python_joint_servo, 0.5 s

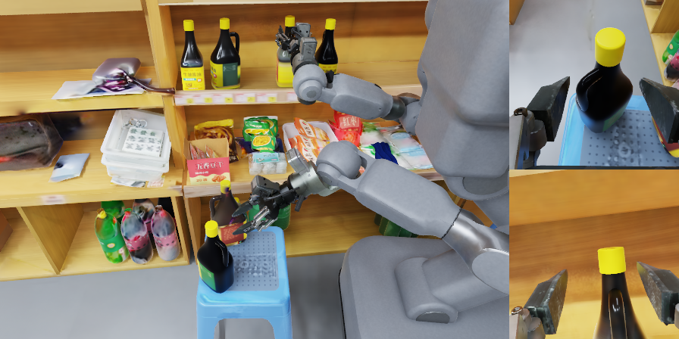R joints -60 83 25 110 -8 -18 81, 401 -477 564, 22 -94 25, -97 -23 0, 64. L joints 64 -79 2 -107 -32 33 -52, 508 126 248, 80 15 -58, 18 -98 -1, 61. Camera 397 704 870, 8 -79 -61, -99 -10 -1
right.servo_j([-1.043, 1.447, 0.439, 1.923, -0.142, -0.315, 1.421])
right.gripper.move(0.064)
left.servo_j([1.114, -1.387, 0.035, -1.875, -0.558, 0.578, -0.909])
left.gripper.move(0.061)

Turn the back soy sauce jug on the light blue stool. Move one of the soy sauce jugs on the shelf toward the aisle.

right.servo_j([-0.972, 1.443, 0.491, 1.834, -0.154, -0.312, 1.465])
right.gripper.move(0.062)
left.servo_j([1.045, -1.470, 0.029, -1.774, -0.546, 0.557, -0.965])
left.gripper.move(0.060)
